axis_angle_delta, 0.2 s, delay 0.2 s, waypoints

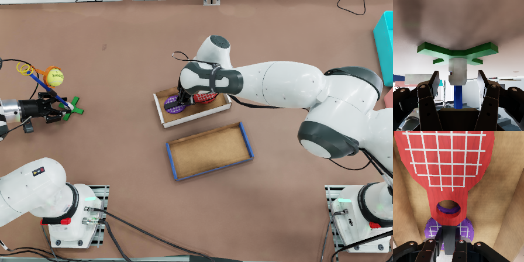R 419 139 30, -15 43 -89, -95 -31 1, 22. L 402 623 36, 37 -74 -57, 90 44 0, 62. Camera -65 22 1036, 33 4 -94, 1 -100 -4

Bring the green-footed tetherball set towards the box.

right position: 0.0 0.0 0.1; rotation: -0.40 -0.11 -0.91 0.8; gripper: 3.5
left position: 0.0 0.0 0.0; rotation: 0.84 0.54 -0.10 0.7; gripper: 2.2
